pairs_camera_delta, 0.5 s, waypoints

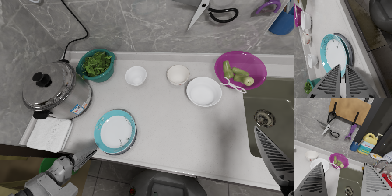R 300 67 283, 28 -68 68, 87 -13 -48, 118. L -234 227 621, 47 -27 84, -32 83 45, 14. Camera 694, -15 -42 -90

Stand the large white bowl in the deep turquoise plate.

L: position x=-5 y=+1 z=-34 rotation rx=-1.1 ry=+0.9 rz=-1.1 grip=+1
